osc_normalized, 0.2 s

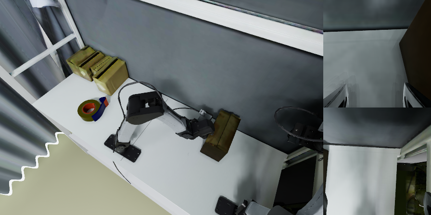R 274 -350 309, 50 -1 -87, 2 -100 2, 98. L 322 -15 23, 73 -17 -66, -14 -98 10, 56. Camera -173 -26 851, 49 28 -83, 49 -87 0

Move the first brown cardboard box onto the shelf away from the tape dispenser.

[0.000, 0.000, 0.000, 0.000, 0.000, 0.000, -1.00, 0.005, -0.192, -0.001, 0.004, 0.003, 0.004, -0.14]
